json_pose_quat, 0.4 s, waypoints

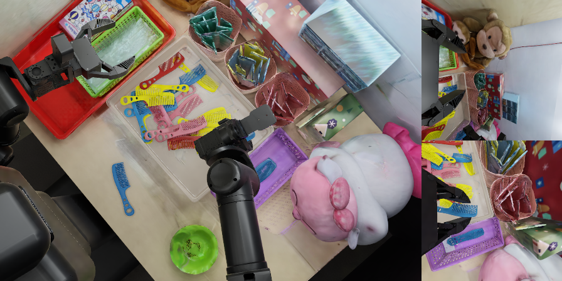R 531 -135 114, 31 -7 -95, -21 -98 1, 39. L 469 221 226, 94 -17 -29, -17 -98 1, 94. Camera 400 -159 1262, 5 6 -100, 76 -66 0
{"right": {"position": [0.531, -0.135, 0.114], "rotation": [0.020, 0.981, -0.104, 0.160], "gripper": 0.039}, "left": {"position": [0.469, 0.221, 0.226], "rotation": [0.055, 0.799, -0.067, 0.595], "gripper": 0.094}}

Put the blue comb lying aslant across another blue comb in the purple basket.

{"right": {"position": [0.529, -0.244, 0.109], "rotation": [-0.002, 0.991, 0.034, 0.133], "gripper": 0.026}}
